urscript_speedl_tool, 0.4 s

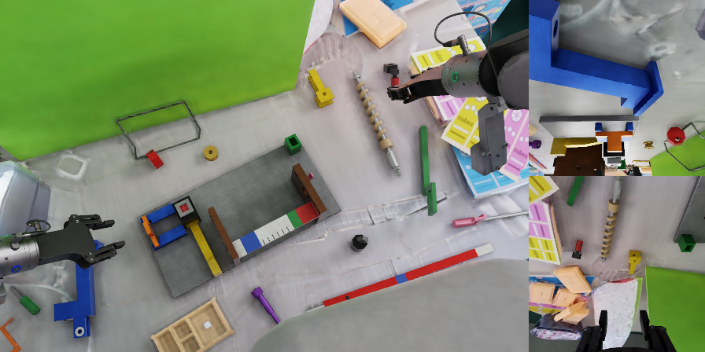R 230 683 401, -24 86 45, -88 0 -47, 38. L -267 819 183, 63 70 34, -48 1 88, 37. Camera 928, 0 94 34, 100 0 0

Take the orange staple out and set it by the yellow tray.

speedl(in_tool([0.000, 0.000, 0.000, 0.00, 0.00, 0.00]), a=5) # right
rq_move(116) # right
speedl(in_tool([0.005, -0.004, 0.011, 0.00, 0.03, 0.04]), a=5) # left
rq_move(119) # left
